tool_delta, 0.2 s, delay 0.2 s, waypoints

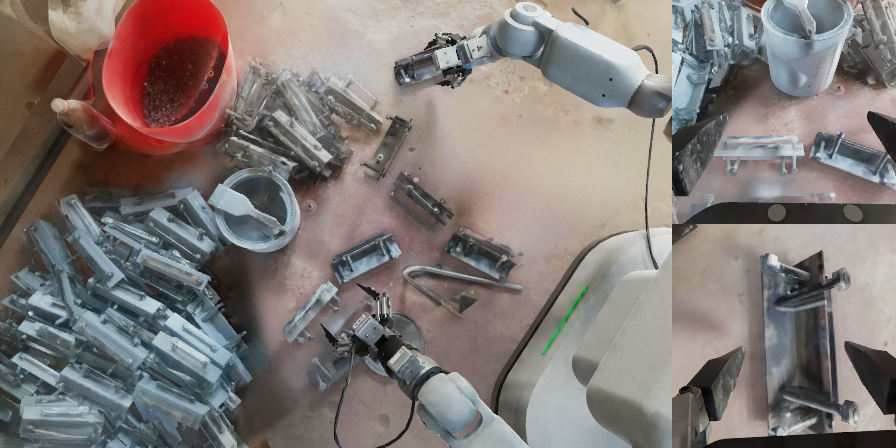R 216 1470 512, -46 88 8, -33 -26 91, 80. L 2 1277 -28, -61 58 54, 67 1 74, 101. Camera 1508, 0 100 10, 100 0 0

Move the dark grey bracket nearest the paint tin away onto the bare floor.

R501502426500500501499
